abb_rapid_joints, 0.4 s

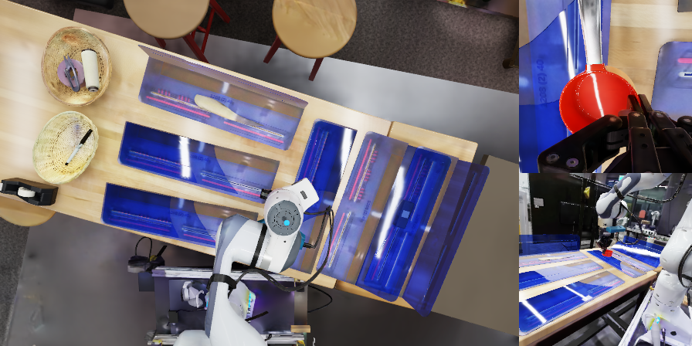R joints -11 -8 -10 -139 -6 129 -3, 418 -180 86, -8 -6 -100, 26 96 -8, 4. Camera 650 -110 1101, -16 0 -99, 0 -100 0
MoveAbsJ [-11.0,-7.5,-10.1,-139.3,-6.3,128.7,-2.6], vmax, fine, tool0;
g_MoveTo 4.5;

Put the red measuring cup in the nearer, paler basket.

MoveAbsJ [-6.7,-12.8,-6.1,-144.2,-7.4,129.9,-6.5], vmax, fine, tool0;
g_MoveTo 0.0;
